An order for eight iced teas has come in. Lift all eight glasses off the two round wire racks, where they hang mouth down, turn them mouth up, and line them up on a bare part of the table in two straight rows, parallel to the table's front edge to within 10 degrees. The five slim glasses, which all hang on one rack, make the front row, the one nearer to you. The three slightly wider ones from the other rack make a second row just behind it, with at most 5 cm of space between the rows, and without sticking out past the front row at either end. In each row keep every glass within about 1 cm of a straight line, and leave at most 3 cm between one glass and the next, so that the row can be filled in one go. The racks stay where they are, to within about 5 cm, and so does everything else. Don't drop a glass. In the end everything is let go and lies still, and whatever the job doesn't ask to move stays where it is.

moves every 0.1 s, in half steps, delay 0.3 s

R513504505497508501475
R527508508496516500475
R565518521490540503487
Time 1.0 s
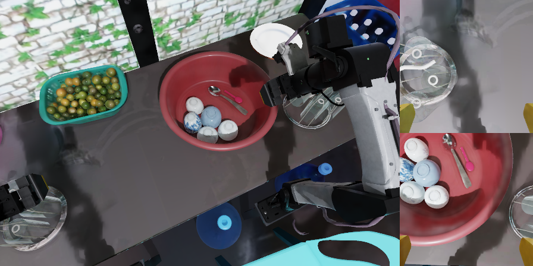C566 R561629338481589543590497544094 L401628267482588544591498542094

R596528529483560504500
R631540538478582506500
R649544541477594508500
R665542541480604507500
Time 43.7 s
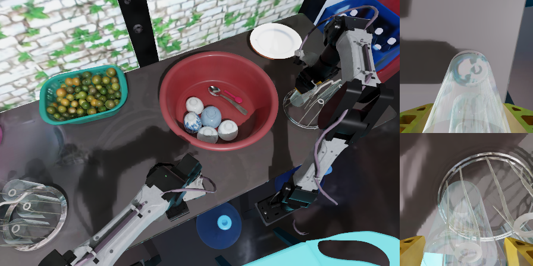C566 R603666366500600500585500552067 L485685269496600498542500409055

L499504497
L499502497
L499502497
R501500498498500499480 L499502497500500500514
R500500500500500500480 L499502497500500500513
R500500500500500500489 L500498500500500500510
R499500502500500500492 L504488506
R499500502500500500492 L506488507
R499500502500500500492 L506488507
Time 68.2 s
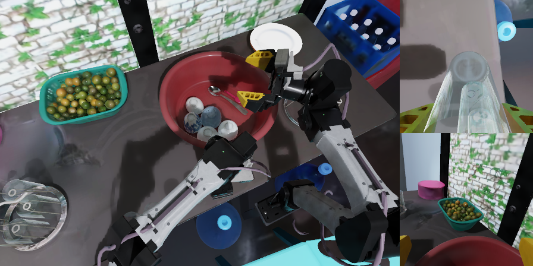C566 R531611335404495526527487595093 L519674282501600500522500402052

R496508505 L489528506495498507500
R496508505 L489528506495498507500
R499504504 L490526505495498507500
L490518505
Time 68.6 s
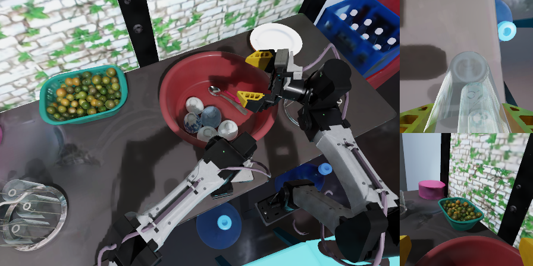C566 R531611336404495526527487596093 L519674282501600500522500402052

L492510505
L495502502
hold
hold
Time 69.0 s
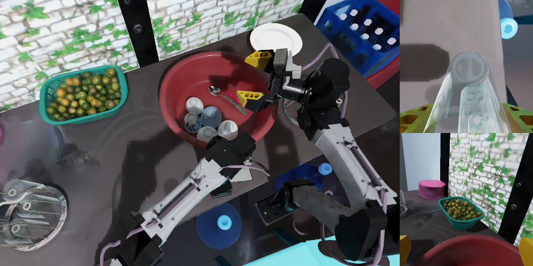C566 R531612336404495526527488596093 L518678283499600498523499403052

hold
L501508498
L501514498
L503524499501500503500
L508530501501500503500
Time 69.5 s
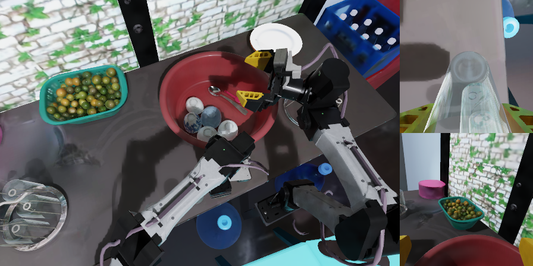C566 R531612336404495526527488596093 L518678283498600498523499403052

L508528501
L509526499
L507516498
L506506500
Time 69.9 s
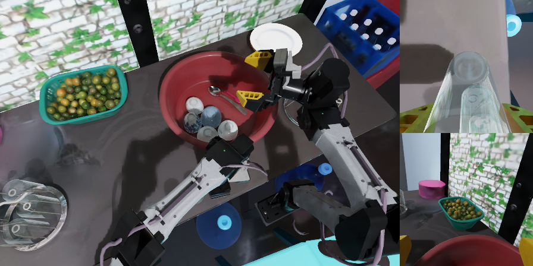C566 R531612336404495526527488596093 L517682283496600498523499403052

L507500498
L507500498
L507500498
L507500498
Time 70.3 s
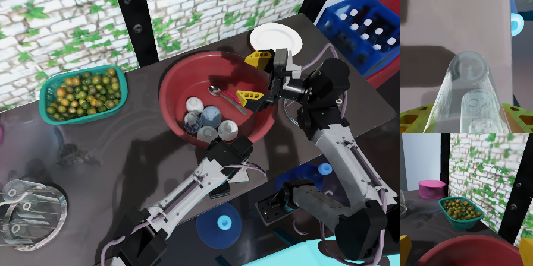C566 R531612336404495526527488596093 L517684283496600497523498403052

L507500498
L504500500
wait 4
L501500498499500502516
L501500498499500502516
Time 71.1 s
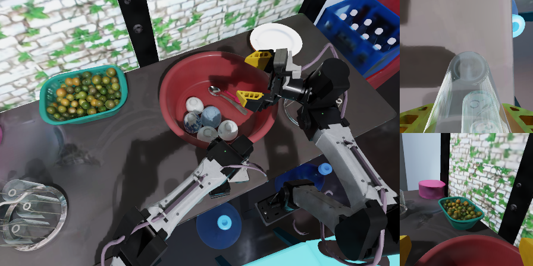C566 R531612336404495526527488596093 L517684284496600498523499403052

L501498498500500500510
hold
hold
hold
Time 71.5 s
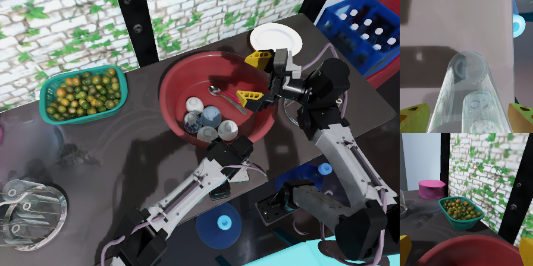C566 R531612336404495526527488596093 L517684284496600498523499403067

L503492499
L504484501503500499500
L506452502504500495500
L509422505507500492500
L511408511511500489500
L513410511511500489500
L508434507509500493500
L509458510507500492500
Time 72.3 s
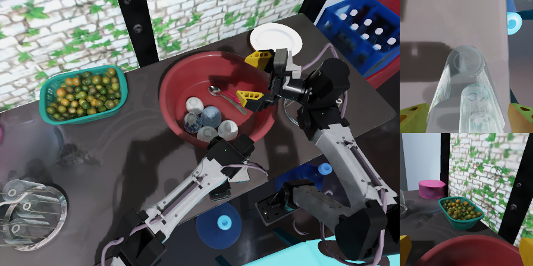C566 R531612336404495526527488596093 L517678284497600499523499403067

L485474505505494493510
L466472506505486493510
L422460502505470491506
L387442503510454487500
